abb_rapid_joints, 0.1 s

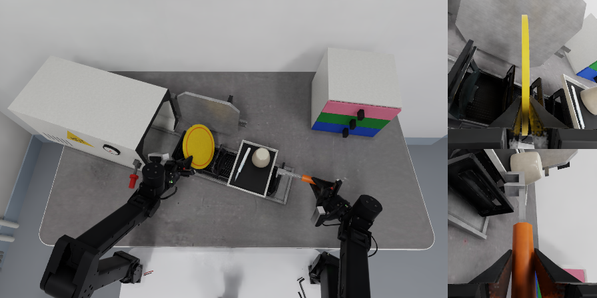R joints -28 50 14 6 -55 -103, 272 -290 136, 81 48 -33, 39 -3 92, 22. L joints -20 78 30 26 11 -32, 355 125 134, 77 -51 -39, -25 -79 55, 6. Camera -3 3 982, 42 0 -91, 0 -100 0
T_ROB_R: MoveAbsJ [-27.9,49.6,14.5,5.5,-54.7,-102.8], vmax, fine, tool0;
T_ROB_R: g_MoveTo 21.9;
T_ROB_L: MoveAbsJ [-20.4,77.6,30.1,26.0,10.8,-31.6], vmax, fine, tool0;
T_ROB_L: g_MoveTo 5.9;

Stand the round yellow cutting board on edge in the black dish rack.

T_ROB_R: g_MoveTo 0.0;
T_ROB_L: MoveAbsJ [-18.9,81.1,27.4,33.3,13.9,-34.9], vmax, fine, tool0;
T_ROB_L: g_MoveTo 0.0;
